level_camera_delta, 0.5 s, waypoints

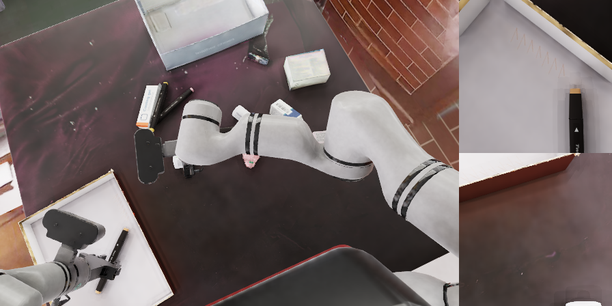R -119 724 193, -22 97 11, -16 -14 98, 53. L -282 715 -45, 3 100 7, 94 0 -35, 30. Camera 751, -1 96 28, 100 1 0

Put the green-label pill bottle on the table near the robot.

R499503501501499500447 L500472501500500500501
